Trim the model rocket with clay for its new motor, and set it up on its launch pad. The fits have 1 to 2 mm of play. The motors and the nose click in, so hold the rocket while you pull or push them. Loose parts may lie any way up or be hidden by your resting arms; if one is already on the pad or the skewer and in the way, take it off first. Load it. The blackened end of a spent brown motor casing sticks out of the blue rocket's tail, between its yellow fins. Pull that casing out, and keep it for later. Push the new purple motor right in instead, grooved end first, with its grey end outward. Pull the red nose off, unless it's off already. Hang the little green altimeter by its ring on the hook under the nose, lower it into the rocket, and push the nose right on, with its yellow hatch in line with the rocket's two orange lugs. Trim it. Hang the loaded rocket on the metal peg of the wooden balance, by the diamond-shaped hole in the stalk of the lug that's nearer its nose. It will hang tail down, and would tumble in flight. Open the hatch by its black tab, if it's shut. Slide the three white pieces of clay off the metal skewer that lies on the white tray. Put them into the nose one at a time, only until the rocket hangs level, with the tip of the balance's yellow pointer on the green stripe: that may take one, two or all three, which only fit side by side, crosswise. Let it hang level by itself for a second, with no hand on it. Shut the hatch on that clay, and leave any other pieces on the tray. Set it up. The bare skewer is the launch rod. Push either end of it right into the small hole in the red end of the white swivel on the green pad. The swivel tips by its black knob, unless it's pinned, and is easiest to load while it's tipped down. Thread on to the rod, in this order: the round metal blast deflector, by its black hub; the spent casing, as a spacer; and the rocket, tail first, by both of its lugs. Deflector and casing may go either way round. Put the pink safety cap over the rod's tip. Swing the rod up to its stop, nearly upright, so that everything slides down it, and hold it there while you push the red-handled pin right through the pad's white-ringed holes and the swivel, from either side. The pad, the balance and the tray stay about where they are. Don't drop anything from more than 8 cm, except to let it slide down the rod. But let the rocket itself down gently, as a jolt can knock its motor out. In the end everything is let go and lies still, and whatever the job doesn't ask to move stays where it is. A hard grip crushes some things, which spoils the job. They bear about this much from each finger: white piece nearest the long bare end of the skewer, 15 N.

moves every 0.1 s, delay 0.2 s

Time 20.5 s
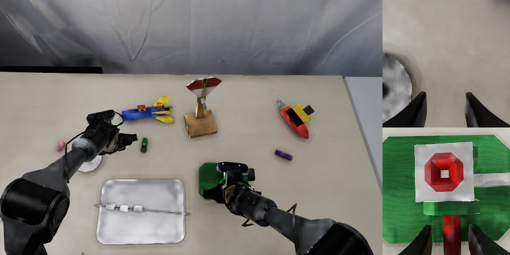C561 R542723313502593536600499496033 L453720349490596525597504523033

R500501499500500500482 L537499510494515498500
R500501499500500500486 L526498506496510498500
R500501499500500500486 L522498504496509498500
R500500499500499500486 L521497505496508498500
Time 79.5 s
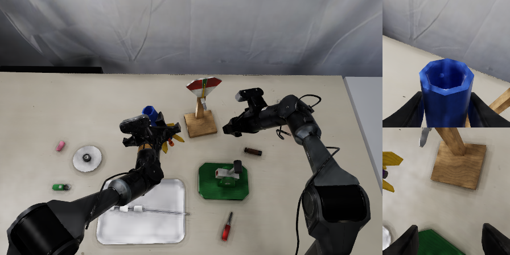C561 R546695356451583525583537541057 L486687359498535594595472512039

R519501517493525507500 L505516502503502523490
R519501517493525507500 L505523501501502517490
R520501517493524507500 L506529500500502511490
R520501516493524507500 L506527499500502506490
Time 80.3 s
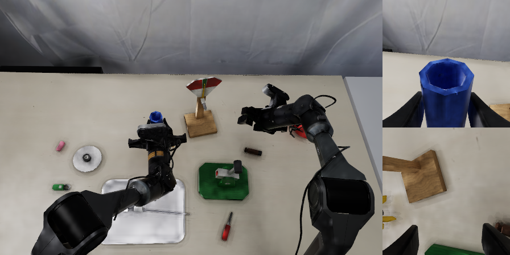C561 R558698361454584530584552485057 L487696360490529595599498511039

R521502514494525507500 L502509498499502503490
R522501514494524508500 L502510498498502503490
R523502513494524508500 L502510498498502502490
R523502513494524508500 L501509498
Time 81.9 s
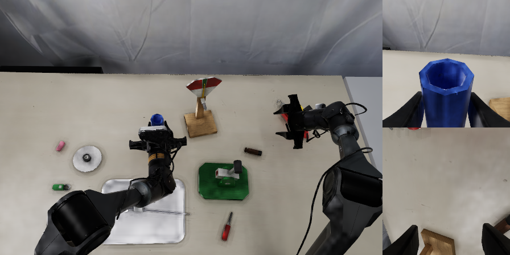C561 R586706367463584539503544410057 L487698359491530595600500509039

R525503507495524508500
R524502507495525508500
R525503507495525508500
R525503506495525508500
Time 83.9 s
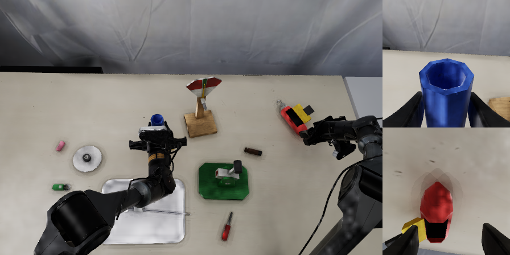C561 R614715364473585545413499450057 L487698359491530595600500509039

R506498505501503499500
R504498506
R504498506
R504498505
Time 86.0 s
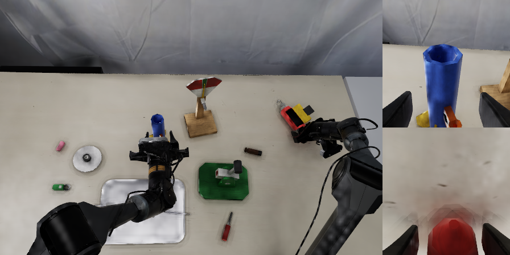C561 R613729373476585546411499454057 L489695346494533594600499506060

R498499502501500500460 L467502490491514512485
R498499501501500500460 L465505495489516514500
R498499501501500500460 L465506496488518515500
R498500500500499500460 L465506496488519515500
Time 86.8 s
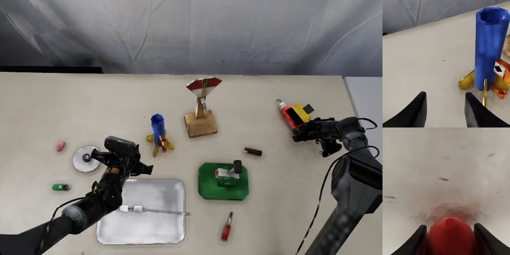C561 R613729373476585548411500454042 L466696339513555582594519472033

L464508493488520515500
L465507494488520515500
L465504496489520514500
L465502496489520513500
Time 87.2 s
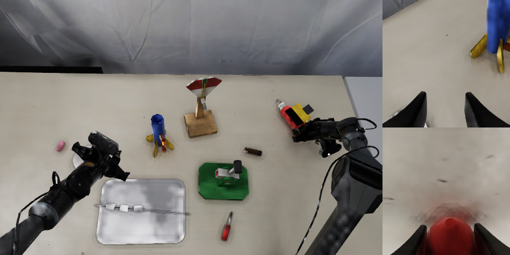C561 R613729373476585547411500454042 L453699336520570569583526450033

L464503496489520513500
L463506495488520514500
L462509495487519514500
L462509494487519514500
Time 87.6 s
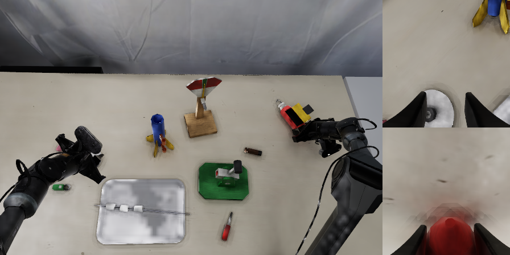C561 R613729373476585547411500454042 L441698335523580556567529431033

L462511493487519513500
L463513491486519513500
L465517489486519513500
L467520487486518513500
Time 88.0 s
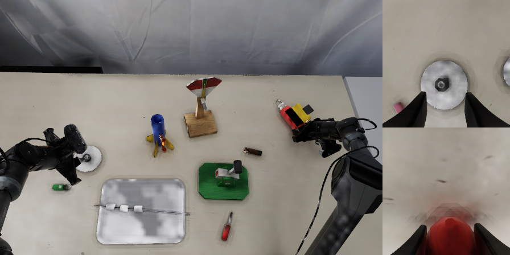C561 R613729373476585547411500454042 L429701332521590539547526416033

L469525484486518513500
L471528482486519513500
L474529481487518512500
L478527483489515510500
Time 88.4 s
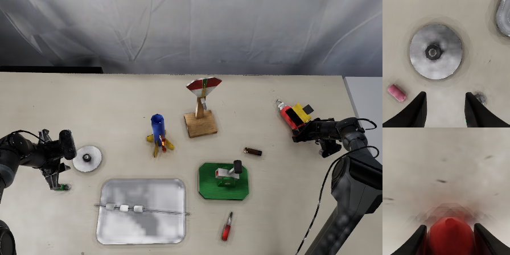C561 R613729373476585547411500454042 L419707328513597522527518405033

L482523485490513508500
L488517489493508505500
L490516489494507504500
L491516489494506504500
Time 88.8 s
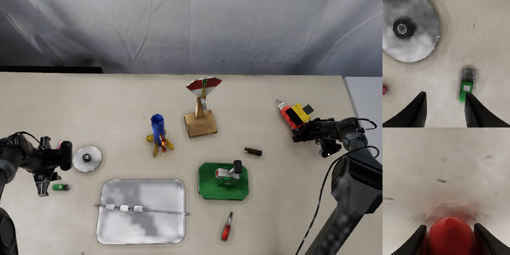C561 R613729373476585547411500454042 L414713323506599512511511401033

L491516490494506504500
L492514492494506503500
L492513493495506503500
L493512494496505503500
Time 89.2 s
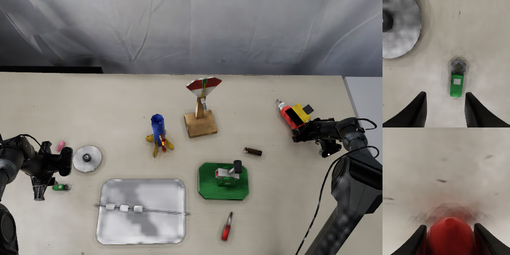C561 R613729373476585547411500454042 L412716321503600506506506400033

L493512494496505503500
L493513493496505503500
L495511495497504502500
L496508497498502501500
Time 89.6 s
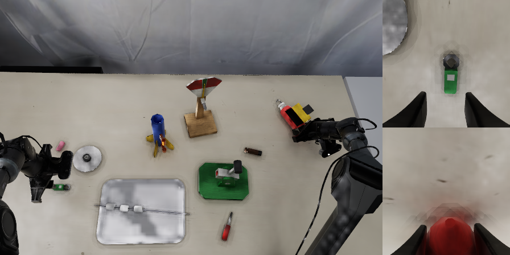C561 R613729373476585547411500454042 L410719319500600503501503400033

L497506498
L498506499
L498506499
L498506499
L498504499
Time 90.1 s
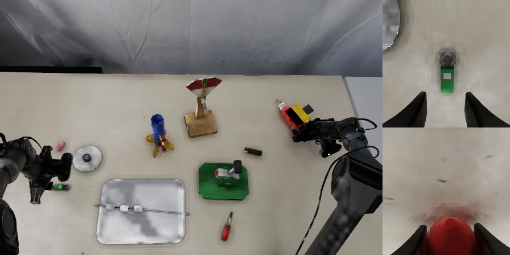C561 R613729373476585547411500454042 L409719318499600502500502400033

L499503499
hold
hold
hold
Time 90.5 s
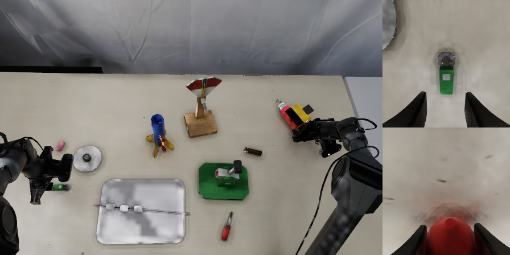C561 R613729373476585547411500454042 L409721318499600501499501400033

hold
R500486500 L500513500
R499471499 L500526500500499500500
R495464501501496498490 L500532500
R490463504502491496490 L500530501
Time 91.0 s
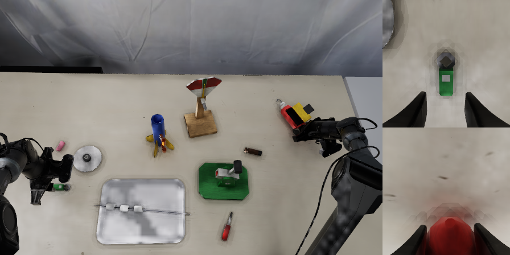C561 R613726373477584548411501455042 L409724318499600501499501400033

R482468506504486493490 L500518502
R477473507506482491490 L500508502
R475475507507479489490 L501501502
R475477506507478488490
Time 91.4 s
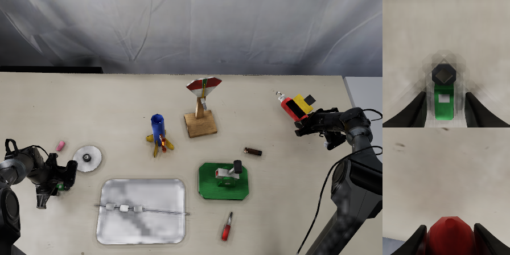C561 R608714375476584549417509444042 L409732318499600501500501400033

R474477505507479488490 L501500500500499499468
R474477504507479488490 L501500500500499499468
R474477503507479488490 L501501500500499500483
R474478502507479488490 L501500500500499500487
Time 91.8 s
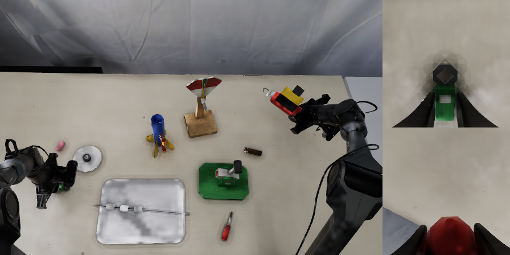C561 R600706378475582552435525429042 L409732318499600501500501400015

R473479501507479488490 L501500500500499500487
R473479500507479488490 L501501500500499500487
R473479499507479488490 L500500500
R473480497507479487490
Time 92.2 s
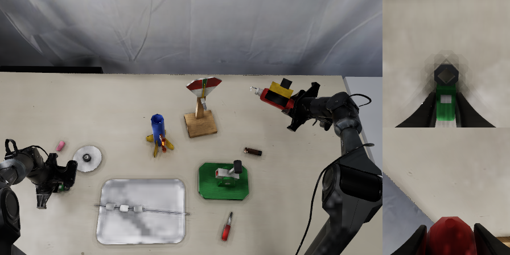C561 R591698379473580554457540419042 L409732318499600501500501400015

R473480497507479487490
R473480496508479487490
R473480496508479487490
R473480495508479487490
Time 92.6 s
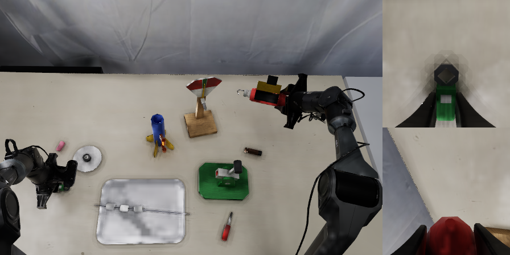C561 R581690379471578555482552417042 L409732318499600501501501400015

R473480494508480487490
R473480494508480488490
R473480493508480488490
R473480492509480487490
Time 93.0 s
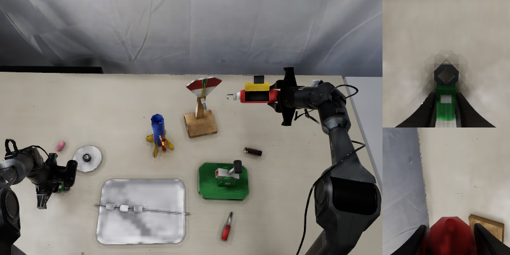C561 R572682378469576557508562422042 L409732318499600501501501400015

R474479491509480487490
R474480491510480487490
R474480490510481487490
R474481490510481487490
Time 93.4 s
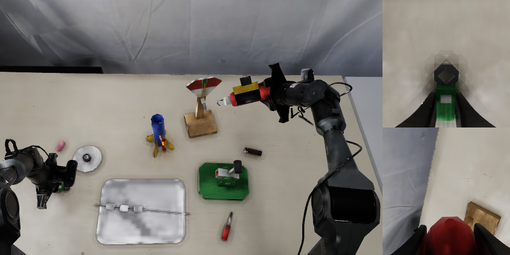C561 R563674375465573558533568434042 L409732318499600501501501400015

R475480489510481486490
R476480489510481486490
R476480487511481486490
R476480487511481487490
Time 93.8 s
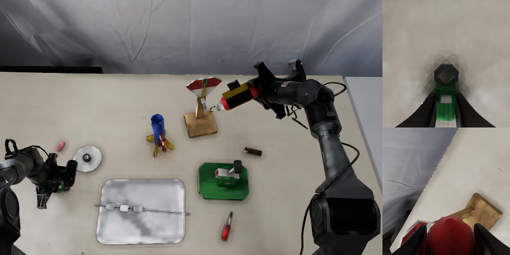C561 R554667372462571559554569452041 L409732318499600501501501400015

R476480486511481487490
R476481486511481487490
R477481485512481487490
R477481484512482487490
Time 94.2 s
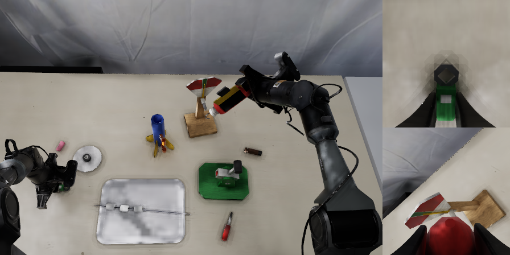C561 R545660367459568560571566475042 L409732318499600501501501400015

R477481483512482487490
R478481482512482487490
R479482482513482487490
R479482481513482487490
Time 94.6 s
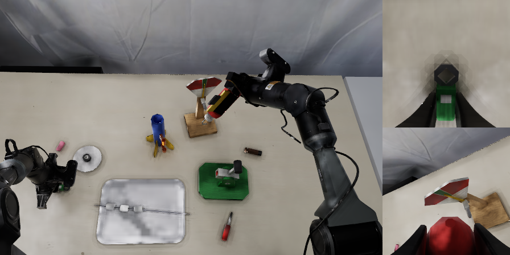C561 R537652361454565561582558500042 L409732318499600501501501400015

R480482481513483487490
R480482480513483487490
R481483479514483487490
R481483479514483487490
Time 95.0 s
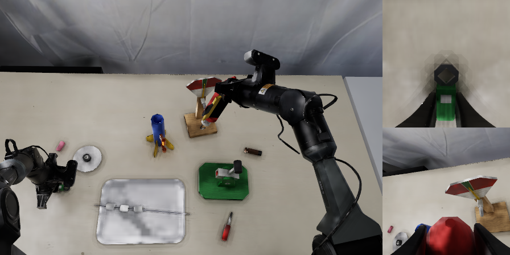C561 R529645355450561561586545525041 L409732318499600501501501400015

R482483478514483487490
R483483478515484487490
R489489486510489491490
R491491487509490492490
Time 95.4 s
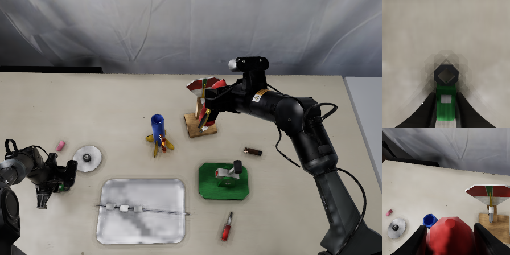C561 R523639347445558561583528548042 L409732318499600501501501400015

R492491488509491493490
R492491487509491492490
R494494491506494494490
R495495493505495495490
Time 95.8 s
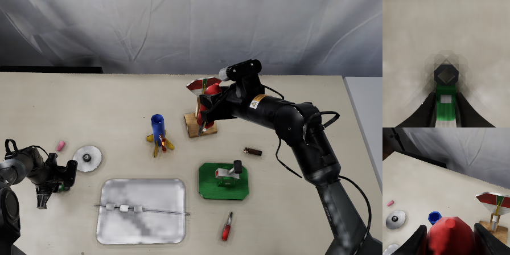C561 R520635342443555561579516560042 L409732318499600501501501400015

R496496494505495496490
R496495494505495496490
R497495494505495496490
R496495494504496497490
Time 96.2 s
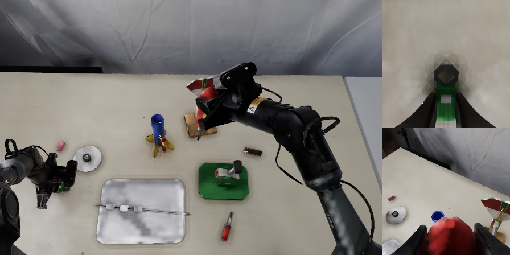C561 R518633339442554560576509565042 L409732318499600501501501400015

R496496494504496497490
R496496494504496497490
R498498496503497497490
R499500499502498498490
